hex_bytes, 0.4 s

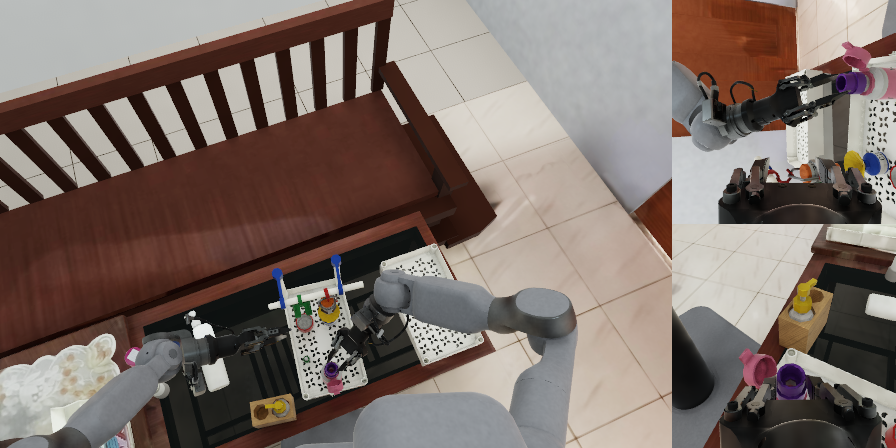R -24 1315 225, -51 71 -49, -69 0 72, 31. L -141 1187 284, 90 34 28, -33 94 -10, 51. Camera 1461, -1 90 44, 100 1 0

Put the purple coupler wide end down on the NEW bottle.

7C67FF838800800800FFF800800800800800800694
